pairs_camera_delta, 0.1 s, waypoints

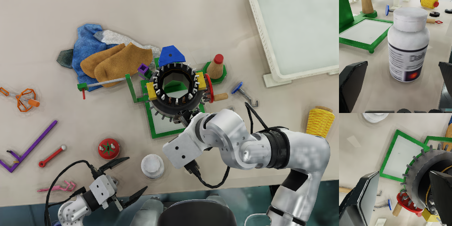R 33 37 722, -35 7 94, -59 -79 -16, 55. L -87 152 859, 82 -47 34, 55 81 -21, 82. Camera 927, 0 -26 -96

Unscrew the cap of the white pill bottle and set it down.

R: position x=-25 y=+18 z=+11 rotation rx=-6.4 ry=+9.0 rz=-0.5 grip=+1 | L: position x=+0 y=+2 z=-1 rotation rx=-0.5 ry=+0.2 rz=-0.4
